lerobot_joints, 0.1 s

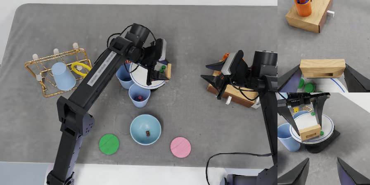R joints -5 86 73 -40 -53 -47, 375 -202 229, 42 76 -50, 87 -49 0, 39. L joints -30 133 131 -61 44 54, 403 -70 174, -8 -75 -65, -100 9 2, 58. Camera -2 2 976, 37 3 -93, 2 -100 -2
{"right_j1.pos": -5.1, "right_j2.pos": 86.4, "right_j3.pos": 73.3, "right_j4.pos": -39.7, "right_j5.pos": -53.0, "right_j6.pos": -47.4, "right_grip.pos": 43, "left_j1.pos": -29.5, "left_j2.pos": 133.4, "left_j3.pos": 131.4, "left_j4.pos": -61.5, "left_j5.pos": 43.5, "left_j6.pos": 54.0, "left_grip.pos": 63}

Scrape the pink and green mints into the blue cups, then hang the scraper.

{"right_j1.pos": -5.1, "right_j2.pos": 86.4, "right_j3.pos": 73.3, "right_j4.pos": -39.7, "right_j5.pos": -53.0, "right_j6.pos": -47.4, "right_grip.pos": 44, "left_j1.pos": -28.6, "left_j2.pos": 131.4, "left_j3.pos": 127.7, "left_j4.pos": -59.2, "left_j5.pos": 43.6, "left_j6.pos": 55.1, "left_grip.pos": 18}
